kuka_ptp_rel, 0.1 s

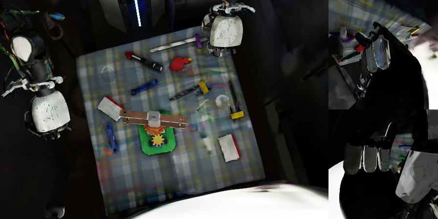R joints -14 -38 45 -57 -34 -27, 424 -334 130, -8 -1 -100, -98 -16 9, 35, tips 38 106 73, 40 46 78, 22 77 8, 37 76 -6, 51 75 -20. L joints 60 -35 24 -60 -37 92, 261 186 34, -17 -67 -73, 97 3 -25, 26, tips 45 -95 68, 42 -42 69, 27 -70 9, 41 -69 -5, 55 -66 -17. Camera 666 -52 1104, -19 5 -98, 23 97 0

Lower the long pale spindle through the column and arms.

R: GRIP(42.3)
L: PTP_REL {A1 -0.08, A2 -0.84, A3 0.03, A4 -0.61, A5 -0.66, A6 0.75}
L: GRIP(32.8)
